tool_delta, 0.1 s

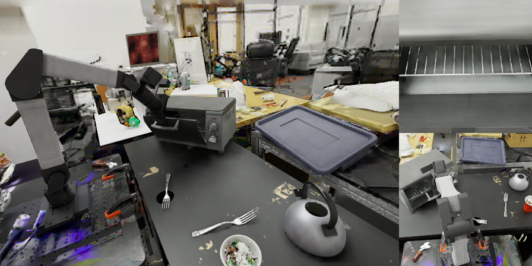R -183 298 763, 30 71 64, 89 2 -45, 0. Camera 475, -4 43 90, 100 10 0

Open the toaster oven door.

R464509503499525494501
